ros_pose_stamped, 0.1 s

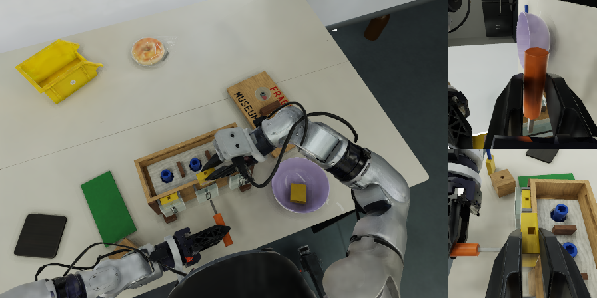R 268 -29 175, -3 86 -51, 100 6 4, 14. L 170 -23 102, 8 -96 -25, -2 25 -97, 16. Camera 82 8 688, 40 -14 -91, -34 -94 0
right_pose: {position: {x: 0.2685, y: -0.0290, z: 0.1746}, orientation: {x: -0.588, y: -0.639, z: -0.353, w: 0.349}}
right_gripper: {position: 0.0136}
left_pose: {position: {x: 0.1703, y: -0.0227, z: 0.1018}, orientation: {x: -0.030, y: 0.791, z: -0.611, w: 0.025}}
left_gripper: {position: 0.0165}

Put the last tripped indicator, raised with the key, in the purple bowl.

right_pose: {position: {x: 0.2515, y: -0.0646, z: 0.1808}, orientation: {x: -0.538, y: -0.677, z: -0.402, w: 0.303}}
right_gripper: {position: 0.0000}
left_gripper: {position: 0.0000}
